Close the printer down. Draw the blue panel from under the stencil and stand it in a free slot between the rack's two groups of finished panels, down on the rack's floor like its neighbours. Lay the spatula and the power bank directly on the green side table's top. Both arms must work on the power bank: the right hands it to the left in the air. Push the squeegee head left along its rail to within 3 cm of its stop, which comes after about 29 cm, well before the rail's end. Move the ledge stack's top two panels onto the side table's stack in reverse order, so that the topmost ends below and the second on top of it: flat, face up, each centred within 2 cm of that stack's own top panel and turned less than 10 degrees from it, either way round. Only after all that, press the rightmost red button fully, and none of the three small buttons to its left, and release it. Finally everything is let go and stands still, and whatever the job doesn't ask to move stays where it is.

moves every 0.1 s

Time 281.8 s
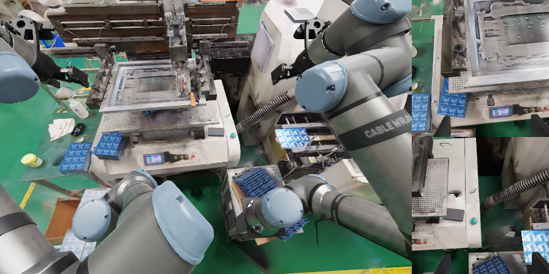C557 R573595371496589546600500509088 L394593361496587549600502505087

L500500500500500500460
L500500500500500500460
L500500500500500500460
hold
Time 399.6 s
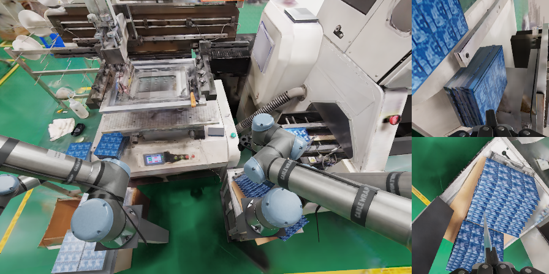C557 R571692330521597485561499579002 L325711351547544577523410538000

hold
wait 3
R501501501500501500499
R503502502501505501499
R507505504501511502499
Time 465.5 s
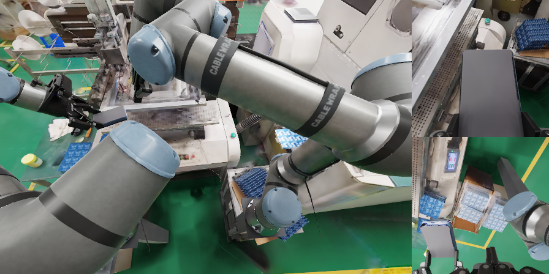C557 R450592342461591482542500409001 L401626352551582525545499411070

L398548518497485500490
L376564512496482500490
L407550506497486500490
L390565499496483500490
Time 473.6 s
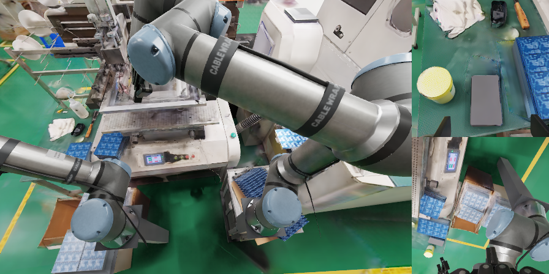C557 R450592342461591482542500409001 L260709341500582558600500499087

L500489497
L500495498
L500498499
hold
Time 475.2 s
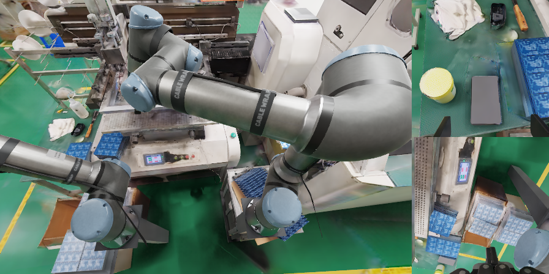C557 R438621355466594489536503407001 L260707340500582558600500499087

R479623542507506494500
R485601533505505495500
R491619535506506494500
R499634536507507493500
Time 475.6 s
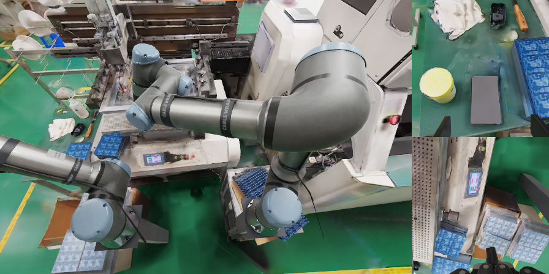C557 R434647364470595496532506406001 L260707340500582558600500499087

R502610528506506494500
R510626529507507493500
R522636527508508493500
R520610521506506494500
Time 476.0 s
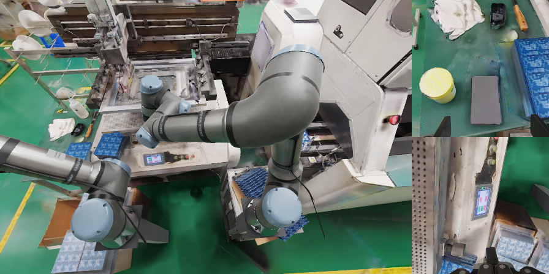C557 R435677371476597503527510404001 L260707340500582558600500499087

R532621519507507493500
R543626516508507493500
R538601512507506494500
R549607510508506494500
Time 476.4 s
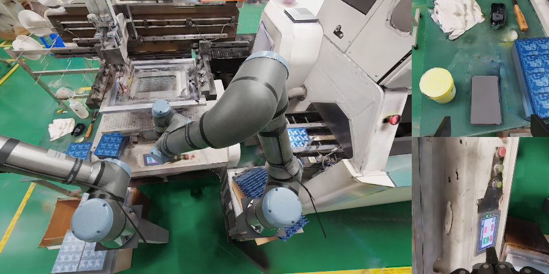C557 R443706375481598510523514404001 L260707340500582558600500499087

R559607506508507493500
R570610504509507493500
R558585502507506494500
R563580499507506494500
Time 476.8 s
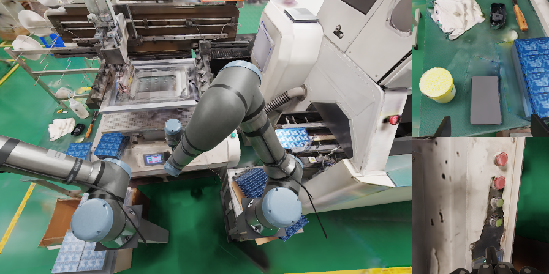C557 R457730376487598517518520404001 L260707340500582558600500499087

R566572497507506494500
R569568495507506494500
R570561493506505495500
R564551493506505495500
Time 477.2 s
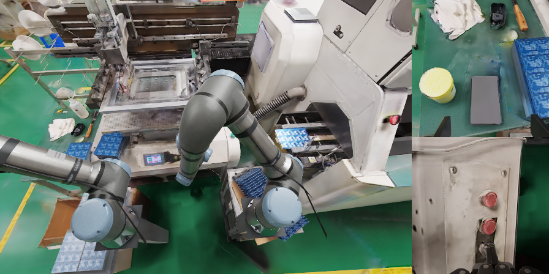C557 R473747375493597523515524404001 L260707340500582558600500499087

R554540493505504496500
R540528495504503497500
R526517497502502498500
R515510498
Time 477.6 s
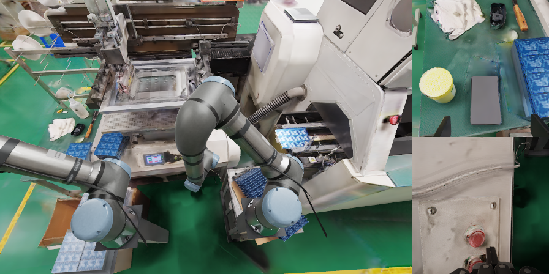C557 R484754374496596527513527405001 L260707340500582558600500499087

R508505499
R504503499
R503501500
R502501500
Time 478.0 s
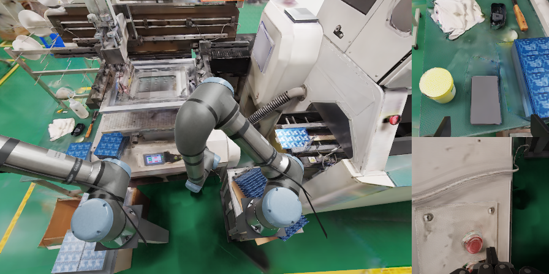C557 R485755374497596527513527405001 L260707340500582558600500499087

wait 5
R499500501
R499501501
R499501502
R499502503
R499502504
R499502504
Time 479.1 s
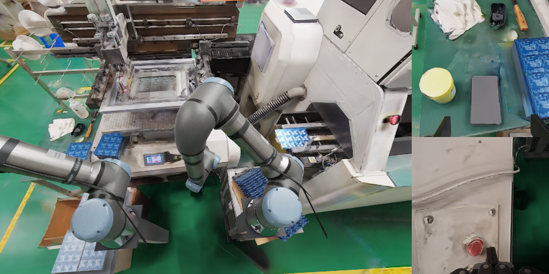C557 R485756375497596527513527405001 L260707340500582558600500499087

R499502504
R499502503
R499503503
R499503503
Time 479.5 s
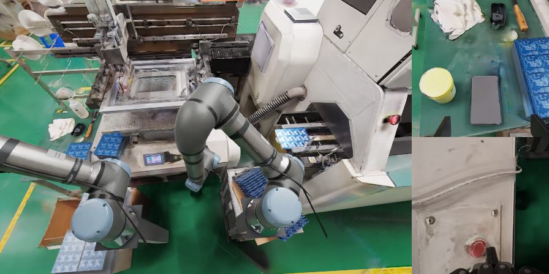C557 R485756376497596527513527405001 L260707340500582558600500499087

R499503503
R499502503
R499502504
R499502504
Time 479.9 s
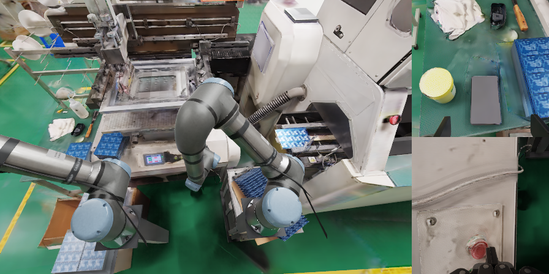C557 R485757376497596527513527405001 L260707340500582558600500499087

R499502504
R499503503
R499503503
R499502503
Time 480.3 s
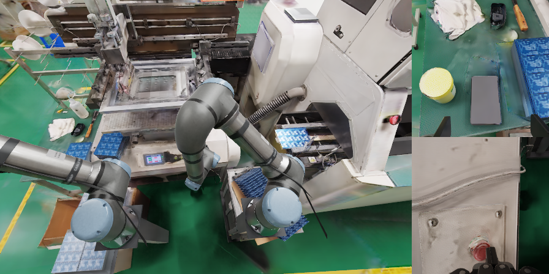C557 R485757377497596527513527405001 L260707340500582558600500499087

R499502502
R499501502
hold
R499501501
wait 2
R500501501
hold
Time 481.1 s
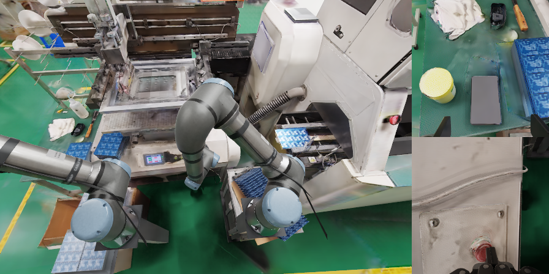C557 R485758378497596527513527405001 L260707340500582558600500499087

R500501501
hold
hold
R500501501
hold
hold
hold
R500501501
hold
hold
R499501501
hold
hold
R500500501
R500500501
R500501501
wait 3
R500501501
R500500500
hold
R500499499
R500498499
R501497498
R501497498
R500497498
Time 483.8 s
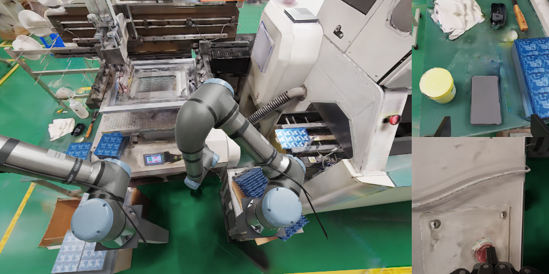C557 R485759379497596527513527405000 L260707340500582558600500499087

R500497499
R500498499
R500494495
R501490491
R503475475
R505461460
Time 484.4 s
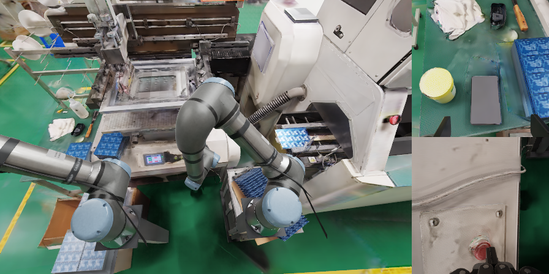C557 R485756376497596527513527405000 L260707340500582558600500499087

R507448447
R508441439
R507453451
R505467466
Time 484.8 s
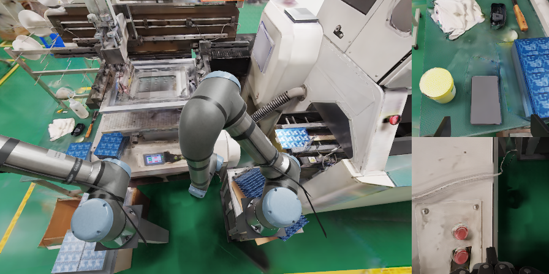C557 R487744364497596527513527405000 L260707340500582558600500499087

R504481480
R502490490
R501495495
R500498498
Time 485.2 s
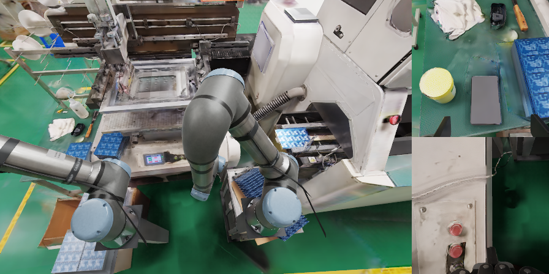C557 R487740360497596527513527405000 L260707340500582558600500499087

hold
hold
hold
hold
R500501500500500500540
